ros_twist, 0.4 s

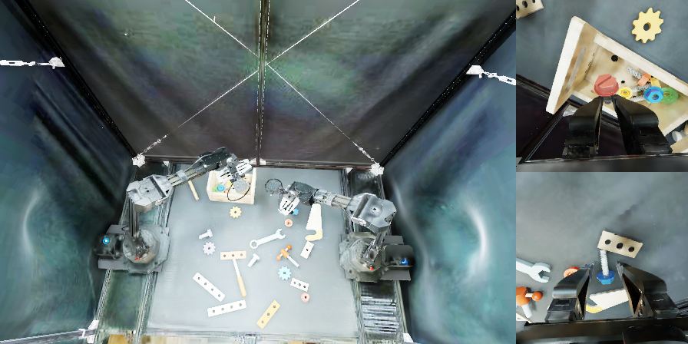R 205 -158 31, 0 -1 -100, 85 -53 0, 37. L 303 81 100, -1 -17 -98, -45 88 -15, 10. Camera -213 -5 1246, 44 0 -90, 3 -100 2

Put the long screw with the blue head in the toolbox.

right_twist: {linear: {x: 0.000, y: -0.003, z: -0.027}, angular: {x: -0.05, y: 0.02, z: 0.00}}
right_gripper: {position: 0.036}
left_twist: {linear: {x: 0.000, y: 0.000, z: 0.000}, angular: {x: 0.00, y: 0.00, z: 0.00}}
left_gripper: {position: 0.000}
